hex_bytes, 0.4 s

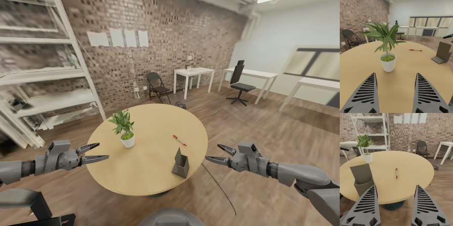R 258 511 385, -57 47 68, 77 0 64, 119. L -384 510 385, 57 47 67, 76 0 -64, 119. Base. Camera 657, 1 54 84, 100 -1 0

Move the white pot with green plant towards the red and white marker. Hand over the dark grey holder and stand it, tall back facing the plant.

80080080080080080001B80080080080080080001D8BF8B6795
